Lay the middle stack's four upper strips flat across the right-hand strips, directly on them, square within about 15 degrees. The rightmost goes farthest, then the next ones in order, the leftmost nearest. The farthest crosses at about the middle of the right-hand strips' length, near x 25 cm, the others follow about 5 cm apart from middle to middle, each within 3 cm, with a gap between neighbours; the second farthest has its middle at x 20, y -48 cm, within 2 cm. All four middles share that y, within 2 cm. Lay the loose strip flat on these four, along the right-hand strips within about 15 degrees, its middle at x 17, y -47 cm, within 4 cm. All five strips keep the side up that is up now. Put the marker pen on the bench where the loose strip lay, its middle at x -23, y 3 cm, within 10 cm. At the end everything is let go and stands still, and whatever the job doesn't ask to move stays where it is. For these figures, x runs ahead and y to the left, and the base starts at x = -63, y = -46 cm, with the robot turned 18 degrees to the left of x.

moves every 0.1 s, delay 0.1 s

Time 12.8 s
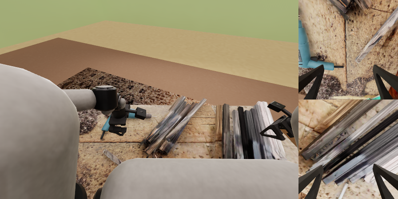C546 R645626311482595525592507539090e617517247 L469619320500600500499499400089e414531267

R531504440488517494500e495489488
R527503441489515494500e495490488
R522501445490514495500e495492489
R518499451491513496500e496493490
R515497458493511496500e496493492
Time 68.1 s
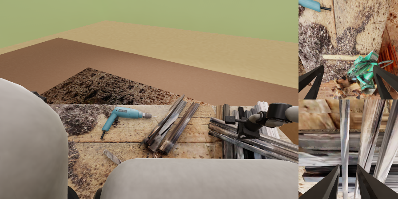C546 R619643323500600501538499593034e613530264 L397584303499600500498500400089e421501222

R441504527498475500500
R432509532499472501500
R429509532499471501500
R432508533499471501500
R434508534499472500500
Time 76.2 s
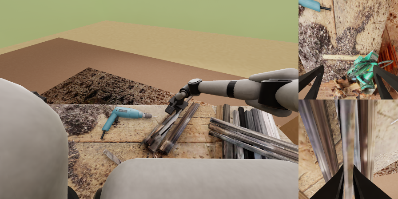C546 R548647359501600497432502573014e586545296 L397584302499600500498500400089e421501222

R566495464502524500490
R565495463501524500490
R563495463501523500490
R562494465502523500490
R563495464502524500490
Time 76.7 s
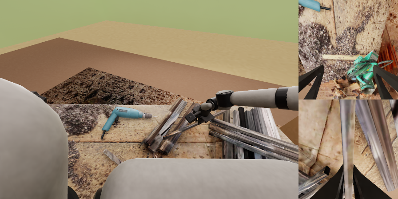C546 R578647338500600497465503594014e604535279 L397584302499600500498500400089e421501222

R563496462502524500490
R563497461502524500490
R562498460501524499490
R562498459501523499490
R562498460501523500490
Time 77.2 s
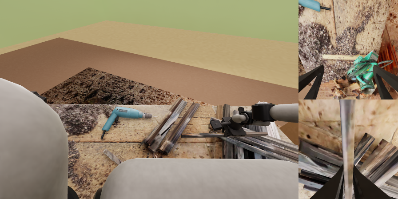C546 R608646318500600498505502600014e613527263 L397584302499600500498500400089e421501222

R562499460501523500490
R562499460501523499490
R555506466501520499490
R545514472501517499490
R527524485501510500490
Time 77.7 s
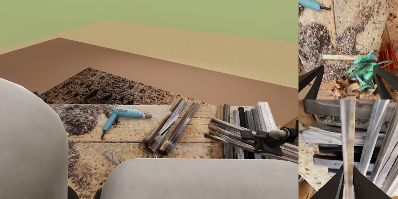C546 R636648299501600498540502591014e615526254 L397584303499600500498500400089e421501222

R510531494501504501490
R500528502
R497521504
R499512506
R502508505
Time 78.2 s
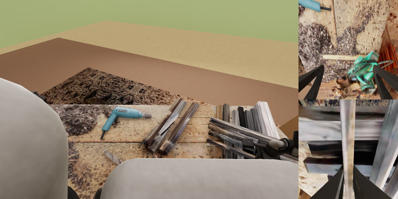C546 R636660297499600497542503591014e616533258 L397584302499600500498500400089e421501222

R503503504502501499514
R503501503502501499514
R503500502501501499512
R502500502
R501500502
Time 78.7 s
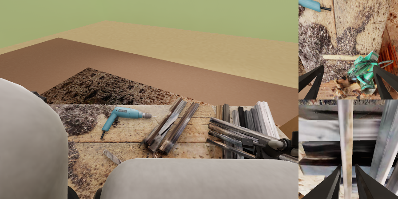C546 R638660297499600498543502590026e616534259 L397584302499600500498500400089e421501222

R501500502
hold
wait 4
R501493501
R501486501
R498469501
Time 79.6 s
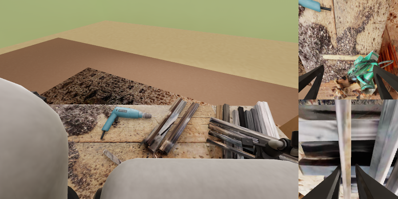C546 R637659299500600499543501590026e616532257 L397584302499600500498500400089e421501222

R498456498500499500500
R490459498501492500520
R480470497501486499520
R460488492499478500512
R448498491499472500500
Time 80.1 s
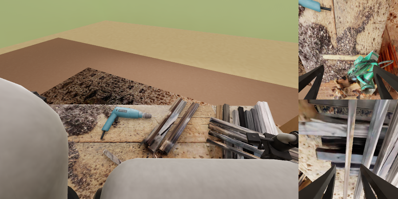C546 R629644297500600500527500596045e615521250 L397584303499600500498500400089e421501222

R442501492500468500500
R442501493501467501500
R440501495501467501500
R439501495501467501500
R436501494500466501500
